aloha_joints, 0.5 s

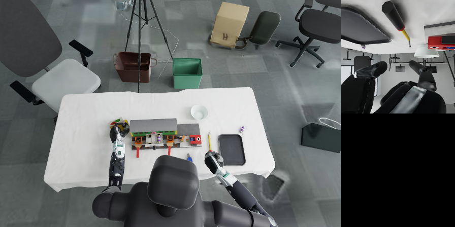R joints 2 -64 20 -127 118 -11 16, 314 -251 100, 86 -20 -47, 22 97 0, 38, tips 17 12 127, 21 79 147, 6 39 86, -11 34 83, -29 33 81. L joints -25 2 15 -77 -29 27 6, 477 307 57, 81 -18 -55, 25 97 5, 16, tips -35 14 128, -32 64 144, -11 34 85, 6 36 82, 22 39 80. Camera -10 -12 1197, 46 2 -89, 7 -100 2
[-0.443, 0.036, 0.262, -1.344, -0.501, 0.465, 0.112, 0.17, -0.035, 0.014, 0.128, -0.032, 0.064, 0.144, -0.011, 0.034, 0.085, 0.006, 0.036, 0.082, 0.022, 0.039, 0.080, 0.040, -1.123, 0.341, -2.210, 2.056, -0.183, 0.277, 0.38, 0.017, 0.012, 0.127, 0.021, 0.079, 0.147, 0.006, 0.039, 0.086, -0.011, 0.034, 0.083, -0.029, 0.033, 0.081]

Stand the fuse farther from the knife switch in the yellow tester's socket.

[-0.445, 0.033, 0.263, -1.336, -0.498, 0.464, 0.112, 0.35, -0.035, 0.014, 0.128, -0.032, 0.065, 0.144, -0.011, 0.034, 0.085, 0.006, 0.036, 0.082, 0.022, 0.039, 0.080, 0.040, -1.123, 0.341, -2.210, 2.056, -0.183, 0.277, 0.44, 0.017, 0.012, 0.127, 0.021, 0.078, 0.147, 0.006, 0.039, 0.086, -0.011, 0.034, 0.083, -0.029, 0.033, 0.081]
